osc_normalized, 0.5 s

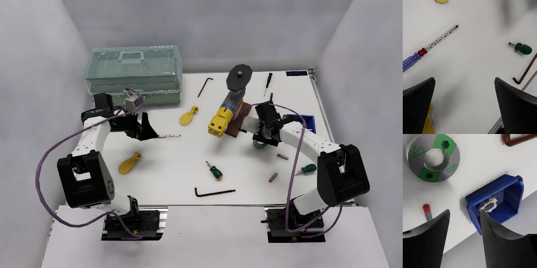R 319 -262 82, 45 -11 -88, 83 -31 46, 40. L 309 245 145, 38 -70 -60, -55 -70 46, 81. Camera -167 25 946, 50 2 -87, -1 -100 -2

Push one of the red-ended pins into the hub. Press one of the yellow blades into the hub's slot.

[-0.216, 0.031, 0.020, -0.121, 0.127, 0.330, 0.01, -0.205, 0.382, -0.065, 0.293, -0.198, -0.067, -0.99]
